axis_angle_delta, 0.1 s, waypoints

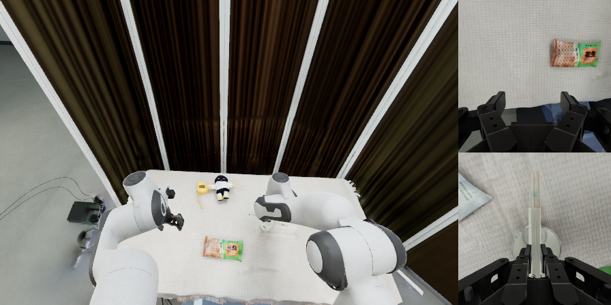R 521 -137 104, -3 0 -100, -96 29 3, 12. L 343 301 293, 0 -17 -98, 0 -98 17, 70. Camera -45 60 1150, 70 3 -72, 6 -100 3

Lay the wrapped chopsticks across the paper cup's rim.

right position: 0.0 0.3 -0.1; rotation: 0.05 -0.92 -0.39 1.6; gripper: 3.2
left rotation: -0.88 0.43 -0.20 0.5; gripper: 7.0
